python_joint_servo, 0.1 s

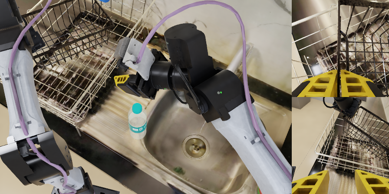R joints 47 91 107 -45 -30 -28, 234 141 409, 15 89 -42, 98 -8 19, 30. L joints 34 88 97 -58 -5 -12, 324 465 306, 50 45 -74, 72 -69 6, 3. Camera -85 10 922, 46 11 -88, 23 -97 0
right.servo_j([0.822, 1.585, 1.869, -0.793, -0.518, -0.484])
right.gripper.move(0.030)
left.servo_j([0.588, 1.533, 1.690, -1.005, -0.096, -0.207])
left.gripper.move(0.003)

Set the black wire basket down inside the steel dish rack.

right.servo_j([0.816, 1.571, 1.851, -0.812, -0.531, -0.507])
right.gripper.move(0.031)
left.servo_j([0.526, 1.453, 1.507, -0.777, -0.242, -0.373])
left.gripper.move(0.000)
